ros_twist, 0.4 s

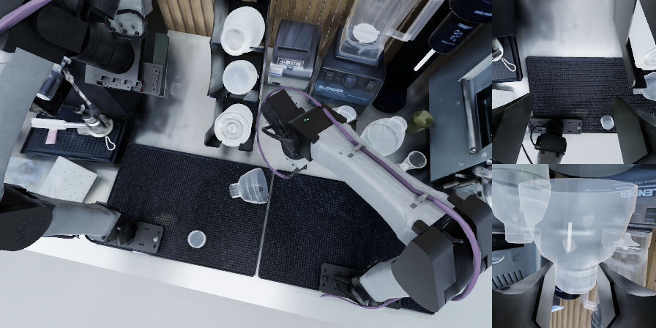R 354 -175 199, 60 -51 -61, 62 78 -5, 43. L 277 249 300, 45 -1 -89, 0 -100 1, 87. Camera 17 -15 740, 31 7 -95, 21 -98 0

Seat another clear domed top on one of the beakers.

right_twist: {linear: {x: 0.011, y: -0.015, z: -0.032}, angular: {x: -0.07, y: -0.06, z: 0.00}}
right_gripper: {position: 0.000}
left_twist: {linear: {x: 0.000, y: 0.000, z: 0.000}, angular: {x: 0.00, y: 0.00, z: 0.00}}
left_gripper: {position: 0.087}
